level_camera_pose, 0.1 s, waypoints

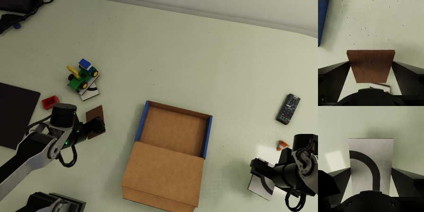R 336 696 12, -3 100 -3, -88 -1 48, 71. L -233 693 177, 21 89 40, -89 34 -30, 72. Camera 771, -1 94 35, 100 1 0
R584674253497600497412499548071 L442673294521589540411534470072

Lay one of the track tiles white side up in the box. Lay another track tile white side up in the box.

R579671257497600498405498532055 L447669299536586537416547473055
